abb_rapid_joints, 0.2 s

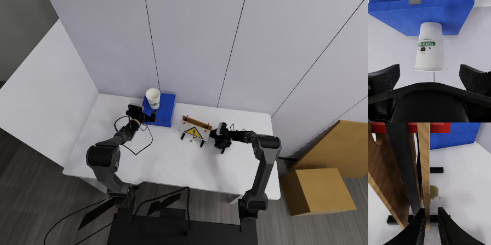R joints 1 121 -57 -87 -54 30, 391 -112 69, 29 82 -50, 95 -32 3, 15. L joints 0 91 -38 25 -32 -18, 435 262 213, 92 -20 -34, 21 98 -1, 99. Camera -171 22 1090, 52 2 -85, 8 -100 2
T_ROB_R: MoveAbsJ [1.2,120.8,-57.4,-86.8,-54.0,30.0], vmax, fine, tool0;
T_ROB_R: g_MoveTo 14.7;
T_ROB_L: MoveAbsJ [-0.1,90.6,-38.4,24.7,-32.3,-17.9], vmax, fine, tool0;
T_ROB_L: g_MoveTo 99.5;

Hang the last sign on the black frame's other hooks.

T_ROB_R: MoveAbsJ [-1.9,118.2,-55.5,-90.0,-55.8,31.1], vmax, fine, tool0;
T_ROB_R: g_MoveTo 16.0;
T_ROB_L: g_MoveTo 99.6;
